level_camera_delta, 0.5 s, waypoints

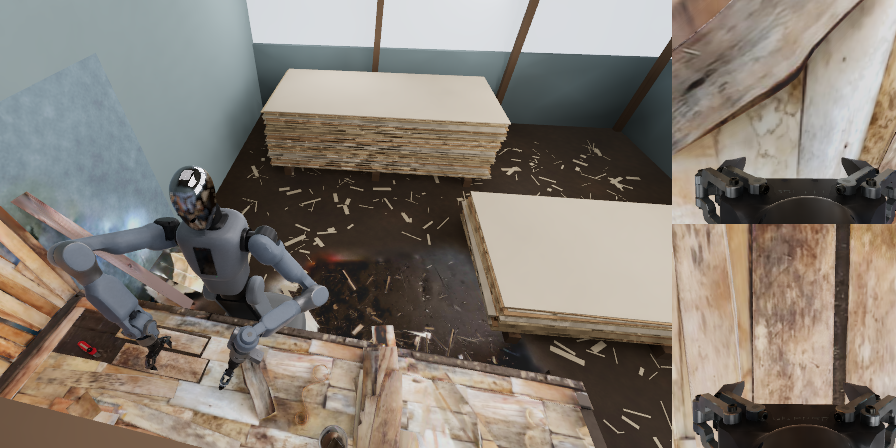R -767 1437 602, -1 100 -4, 20 4 98, 103. L -474 1434 518, -45 87 -18, -14 -27 -95, 102. Camera 1481, 0 70 71, 100 0 0

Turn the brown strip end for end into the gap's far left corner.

R483474504500500500500 L500500500500500500501
